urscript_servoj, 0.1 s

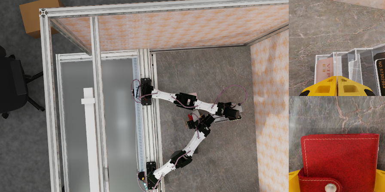R joints 44 145 124 -63 -12 -64, 341 78 13, -8 23 -97, 95 32 0, 81. L joints -14 142 119 -28 -11 -24, 606 139 66, 65 -1 -76, 12 -99 11, 0. Camera -54 286 2000, 2 -1 -100, 100 -7 2
servoj([0.7714, 2.5313, 2.1705, -1.1013, -0.2161, -1.1133]) # right
rq_move(33) # right
servoj([-0.2494, 2.4710, 2.0852, -0.4876, -0.1909, -0.4128]) # left
rq_move(254) # left

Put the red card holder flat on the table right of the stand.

servoj([0.7710, 2.5334, 2.1915, -1.1275, -0.2188, -1.1133]) # right
rq_move(63) # right
servoj([-0.2485, 2.4223, 2.0846, -0.4863, -0.1903, -0.4121]) # left
rq_move(255) # left
